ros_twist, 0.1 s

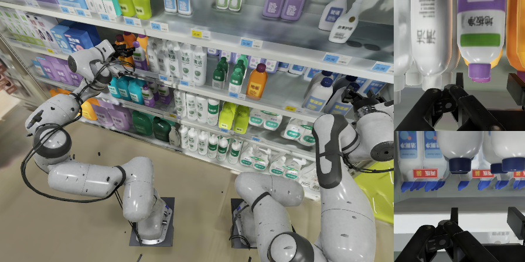R 306 -594 577, 93 -32 -21, 32 95 0, 65. L 717 404 504, 85 -45 -29, 47 88 0, 60. Camera -315 10 1140, 60 2 -80, 2 -100 -1

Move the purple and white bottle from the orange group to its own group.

right_twist: {linear: {x: 0.000, y: 0.000, z: 0.000}, angular: {x: 0.00, y: 0.00, z: 0.00}}
right_gripper: {position: 0.066}
left_twist: {linear: {x: 0.089, y: -0.051, z: -0.027}, angular: {x: -0.05, y: 0.02, z: 0.03}}
left_gripper: {position: 0.061}
